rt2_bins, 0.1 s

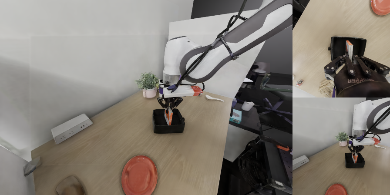R 654 133 112, -2 3 -100, 72 69 1, 14. Camera 485 521 463, 55 -65 -53, -78 -63 -4

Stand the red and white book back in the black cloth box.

0 128 128 125 128 128 128 255
